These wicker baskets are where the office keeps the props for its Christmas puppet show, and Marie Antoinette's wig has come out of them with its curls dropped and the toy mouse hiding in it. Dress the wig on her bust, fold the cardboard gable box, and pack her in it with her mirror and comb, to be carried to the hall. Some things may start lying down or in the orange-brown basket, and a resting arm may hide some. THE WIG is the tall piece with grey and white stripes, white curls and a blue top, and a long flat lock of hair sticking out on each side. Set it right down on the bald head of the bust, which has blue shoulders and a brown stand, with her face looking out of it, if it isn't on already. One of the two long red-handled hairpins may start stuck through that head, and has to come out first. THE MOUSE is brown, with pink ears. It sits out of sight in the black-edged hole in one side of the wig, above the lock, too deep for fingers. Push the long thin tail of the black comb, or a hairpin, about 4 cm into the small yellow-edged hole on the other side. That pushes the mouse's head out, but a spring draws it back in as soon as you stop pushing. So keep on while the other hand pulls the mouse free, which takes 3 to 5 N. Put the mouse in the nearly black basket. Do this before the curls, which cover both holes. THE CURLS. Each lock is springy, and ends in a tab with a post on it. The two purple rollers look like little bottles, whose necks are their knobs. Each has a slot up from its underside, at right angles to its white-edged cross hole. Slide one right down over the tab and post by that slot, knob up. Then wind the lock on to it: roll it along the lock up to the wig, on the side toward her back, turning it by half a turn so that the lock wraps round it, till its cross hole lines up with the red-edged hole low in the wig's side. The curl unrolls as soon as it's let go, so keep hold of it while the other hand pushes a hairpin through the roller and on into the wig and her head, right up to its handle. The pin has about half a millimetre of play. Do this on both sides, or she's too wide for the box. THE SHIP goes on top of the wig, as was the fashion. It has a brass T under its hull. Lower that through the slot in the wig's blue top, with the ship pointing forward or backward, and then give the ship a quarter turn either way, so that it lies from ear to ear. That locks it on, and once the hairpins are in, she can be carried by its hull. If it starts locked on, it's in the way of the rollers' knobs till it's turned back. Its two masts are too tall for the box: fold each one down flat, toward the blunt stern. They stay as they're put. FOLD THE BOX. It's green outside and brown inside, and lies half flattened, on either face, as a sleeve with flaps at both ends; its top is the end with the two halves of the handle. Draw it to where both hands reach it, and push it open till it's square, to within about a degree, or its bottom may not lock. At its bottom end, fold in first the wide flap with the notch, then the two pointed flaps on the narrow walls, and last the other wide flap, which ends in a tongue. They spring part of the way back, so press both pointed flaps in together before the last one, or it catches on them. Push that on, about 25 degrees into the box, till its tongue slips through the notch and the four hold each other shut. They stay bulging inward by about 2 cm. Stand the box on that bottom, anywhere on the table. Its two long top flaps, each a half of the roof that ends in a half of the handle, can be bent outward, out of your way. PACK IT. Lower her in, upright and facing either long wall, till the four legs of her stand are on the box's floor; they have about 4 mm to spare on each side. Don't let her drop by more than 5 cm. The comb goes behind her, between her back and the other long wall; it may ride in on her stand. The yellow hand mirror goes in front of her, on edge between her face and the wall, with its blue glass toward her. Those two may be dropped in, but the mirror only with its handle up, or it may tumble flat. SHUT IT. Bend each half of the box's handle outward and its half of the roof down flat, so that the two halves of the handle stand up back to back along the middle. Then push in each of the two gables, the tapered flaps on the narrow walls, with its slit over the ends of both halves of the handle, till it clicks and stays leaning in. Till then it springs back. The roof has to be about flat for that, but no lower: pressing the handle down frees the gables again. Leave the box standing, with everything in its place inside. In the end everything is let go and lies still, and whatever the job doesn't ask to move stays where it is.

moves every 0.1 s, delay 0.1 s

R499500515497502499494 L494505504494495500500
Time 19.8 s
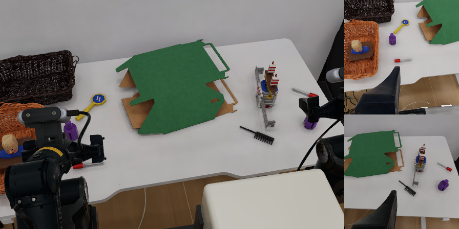C551 R590667394477559578596501527100 L449669365495565576600498508100

R498500530493503499494 L487510508487491499500
R497502542491505499491 L482514511482488498500
R497504546492506499494 L481514513481488498500
R499504534495504499500 L485509510487491499500
R499508533495504499493 L485507510487493498494
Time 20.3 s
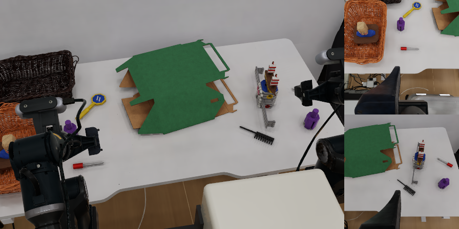C551 R589669405482568571597503523089 L444674368488579561598498521100

R500512536494504498494 L486508512486494496494
R499511531496503499500 L488505511488495497500
R499513532496503499494 L485505512488495497500
R497517534495503499494 L483507514486495496500
R498515529495503499500 L485506513489496496500
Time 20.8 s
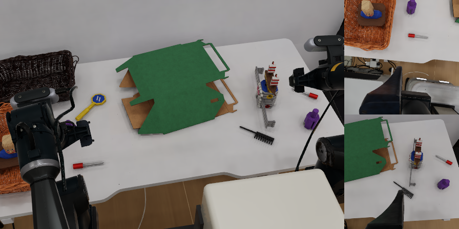C551 R589674417486574566598503517080 L439679370487590541595500530094

R499517531496503499494 L485507515489497495495
R498519533495503499494 L483509516488497494495
R498515529496502499500 L485507515490497495500
R498515531497503499494 L482509516490498495500
R498516536497504499495 L480511518490498495500
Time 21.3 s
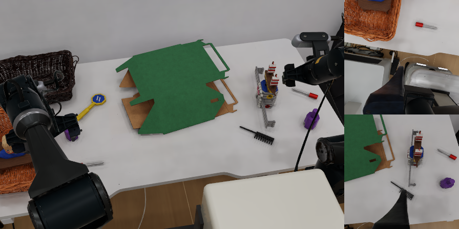C551 R588683427490581557599503513072 L433683374493597523594499535090

R499513532498503499500 L481510516491498496500
R498515533498503499494 L479512518492499496493
R497519535497503499494 L476515519492499496493
R497516532497503499500 L477514517493500496500
R497519533497503499495 L474515519494500497500
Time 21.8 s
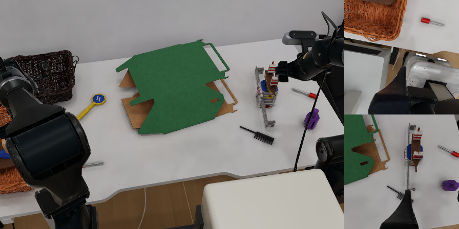C551 R588693438495587550600502507064 L426689380500600508592497538084

R497522534497503499495 L471517521494501497500
R497522532497502500500 L472517521495501497500
R497524531498502500494 L470519522496502498491
R497525531498502499495 L469520523497503499491
R498528532497503499500 L467522524497503500495
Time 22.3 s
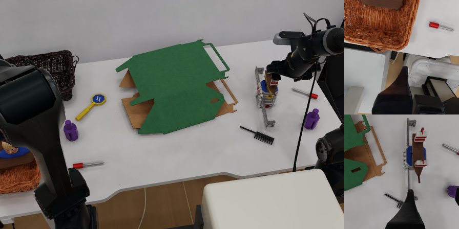C551 R587704448498590542600501504056 L416697387506600499592495538077

R498518524 L476515517
R498519523499501500495 L475516517499502501495
R498523525498502500495 L472518519500503501495
R498530529497502500500 L467522523500504501500
R499522523 L474516518500504501500
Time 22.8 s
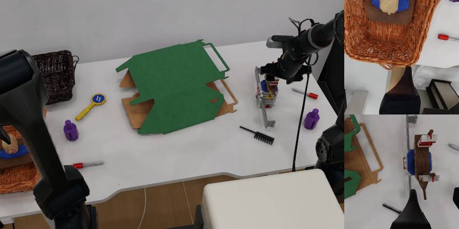C551 R586715456500593537600499500051 L406705395507600497593495536070

R500510515 L474516518501504502494
R500501510 L472518519501504503494
R500498509 L468520522501504503500
R500498508 L474516518501504503500
R500498507 L477513515502504503495
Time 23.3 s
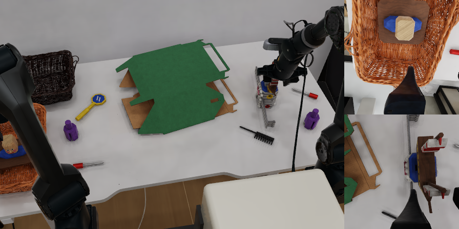C551 R586720459501594534600499499051 L395712402505600497595496532065

R500498507 L480512513502503502495
R500498507 L481511513502503502500
R500498507 L483510511501503502500
R500498506 L486508510501503502500
R501499504 L488507508501502502500
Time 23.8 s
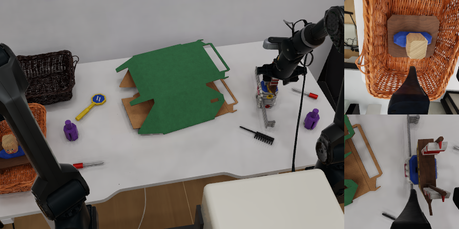C551 R586720460501594535600500499051 L389717407503600499596498528060

L489506507
L489505507
L489505507501502502500
L490505506
L492504504
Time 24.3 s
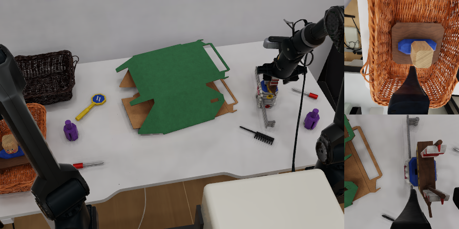C551 R586720460501593536600500499051 L386719409502600500596499527060

L494502503
L495501502
L496501502
L496501502
L496501502
L496501502
L496501502
L496501502
L497500501
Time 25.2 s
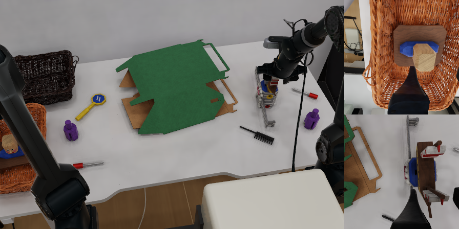C551 R586720460501593536600500499051 L385720410501600500596499527060

L498500501
hold
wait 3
R500508504 L499509499
R500514507 L498517498499501499500
R500516509501500500500 L498521497
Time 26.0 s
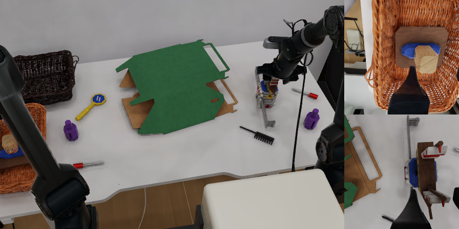C551 R586721461501593536600500499051 L384721410500600500597500526060

R500511506 L499515497
R500508506 L500512498
R500508505 L501511498
R501508505 L502512498
R501507503 L503510497
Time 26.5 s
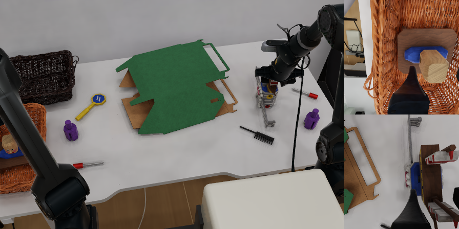C551 R586726464501593537600500499051 L382727410500600500597500525060

R500506503 L504510497
R500506503 L504510496
R500507503 L504512496
R500507503 L505512496
R500504502 L505508496
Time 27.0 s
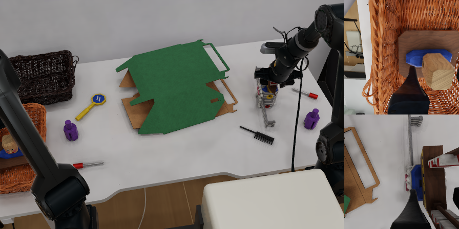C551 R586729465501593537600500499050 L382730410500600500597500525060

R500502501 L505505496
L505503497
L505503497
R501500500500499500460 L505503497499500499460
R501500500500499500460 L505503497499500499460
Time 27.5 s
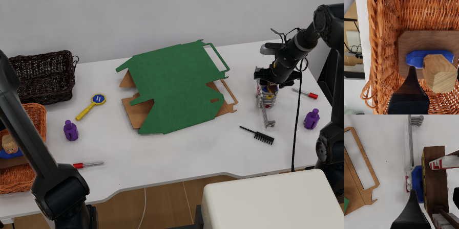C551 R586729465501593537600500499044 L382731410500600500597500525053

R500500500500499499463 L505503497499500499460
R500500499500500500475 L504503497499499499467
R500500499500500500475 L504503497499500499467
R499500499500500500475 L504503497499500499467
L505503497
